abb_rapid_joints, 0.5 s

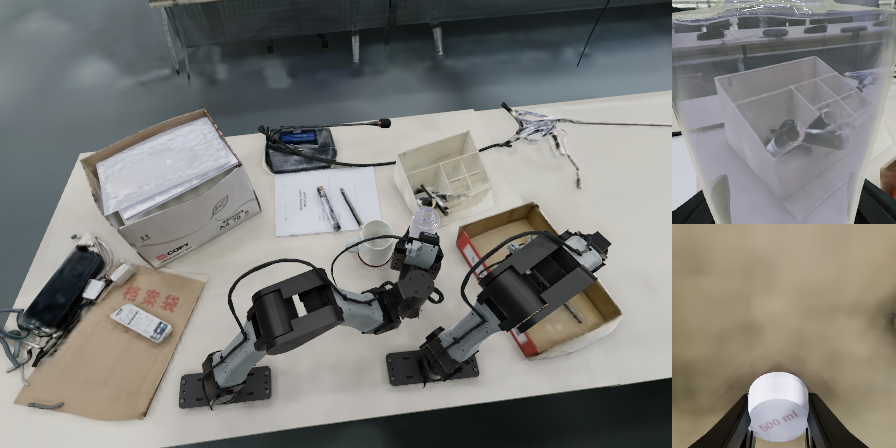R joints -63 100 59 -48 -3 -80, 140 -486 24, 5 3 -100, 29 -96 -1, 28. L joints -75 125 66 54 -53 -5, 265 -240 139, 93 -37 -6, -37 -93 -1, 57. Camera -136 -23 942, 49 -3 -87, -10 -100 -2
T_ROB_R: MoveAbsJ [-63.5,100.5,59.0,-48.5,-3.4,-80.3], vmax, fine, tool0;
T_ROB_R: g_MoveTo 28.4;
T_ROB_L: MoveAbsJ [-75.1,125.4,65.6,53.8,-53.0,-4.6], vmax, fine, tool0;
T_ROB_L: g_MoveTo 57.5;

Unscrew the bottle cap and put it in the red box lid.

T_ROB_R: MoveAbsJ [-63.5,99.7,58.9,-48.6,-3.5,-80.7], vmax, fine, tool0;
T_ROB_R: g_MoveTo 50.3;
T_ROB_L: MoveAbsJ [-75.4,125.1,65.3,53.6,-53.1,-4.6], vmax, fine, tool0;
T_ROB_L: g_MoveTo 79.8;
